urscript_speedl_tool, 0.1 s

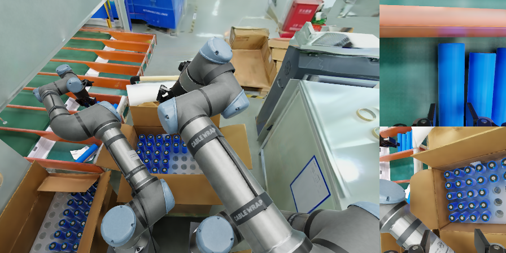R -62 532 496, -45 88 16, 87 47 -11, 56. L -630 987 918, 18 98 -2, 98 -18 -11, 39. Camera 1063, 2 79 62, 100 -3 0

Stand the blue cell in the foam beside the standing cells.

speedl(in_tool([0.000, 0.000, 0.000, 0.00, 0.00, 0.00]), a=5) # right
rq_move(91) # right
speedl(in_tool([0.000, 0.000, 0.020, 0.00, 0.00, 0.00]), a=5) # left
rq_move(141) # left
